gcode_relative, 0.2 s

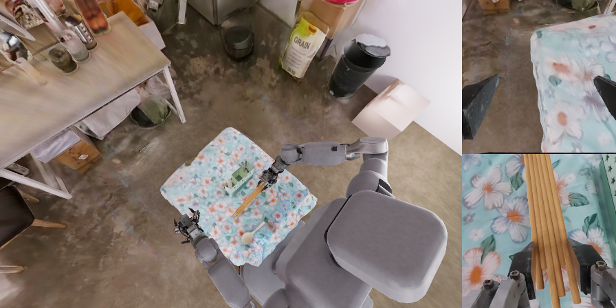R 327 -171 78, 6 57 -82, 100 -5 4, 33. L 535 228 151, 80 -9 -59, -14 -99 -4, 88. Camera 216 200 1392, 26 -29 -92, -74 -67 0

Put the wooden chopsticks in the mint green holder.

T1 G91 G1 X5.4 Y2.1 Z19.5 A-4.0 B-4.6 C5.6 S0.0
